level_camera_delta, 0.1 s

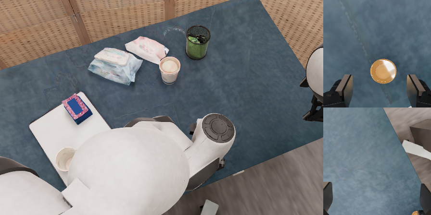R 351 565 293, 0 100 0, -15 0 -99, 85. L 112 827 195, -1 100 -1, 99 1 -16, 52. Camera 871, 0 90 44, 100 0 0

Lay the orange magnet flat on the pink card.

R500500500500500500500 L504520501501499498501
